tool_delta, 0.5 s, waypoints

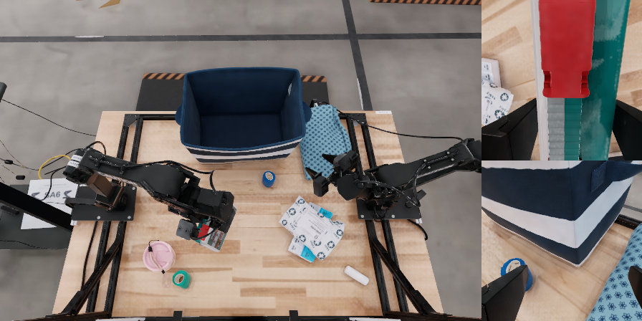R 243 852 387, -61 43 67, 76 9 64, 74. L -87 797 196, 27 96 -6, -88 28 38, 46. Camera 1024, -1 91 42, 100 1 0

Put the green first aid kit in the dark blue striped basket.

R453409560518454475499 L378479409558462500455
